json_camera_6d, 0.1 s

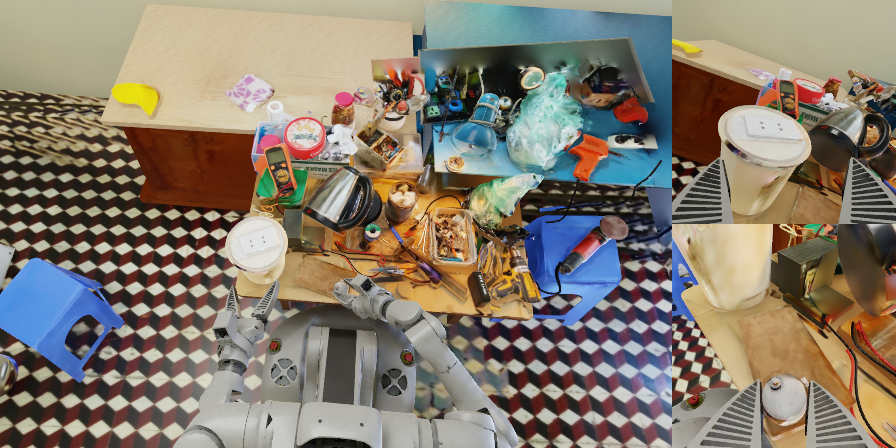R 19 202 1398, -53 -12 84, 69 -64 34, 46. L -221 172 1208, 9 -67 74, 95 -16 -27, 119. Camera 1403, 2 -45 -89
{"right": {"position": [0.019, 0.202, 1.398], "rotation": [-0.500, -0.758, -0.420, 0.688, -0.641, 0.339], "gripper": 0.046}, "left": {"position": [-0.221, 0.172, 1.208], "rotation": [-0.300, -0.723, -0.623, 0.950, -0.163, -0.268], "gripper": 0.119}}

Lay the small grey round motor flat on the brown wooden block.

{"right": {"position": [0.018, 0.201, 1.405], "rotation": [-0.502, -0.755, -0.422, 0.684, -0.645, 0.341], "gripper": 0.036}, "left": {"position": [-0.221, 0.172, 1.208], "rotation": [-0.300, -0.723, -0.623, 0.950, -0.163, -0.268], "gripper": 0.119}}
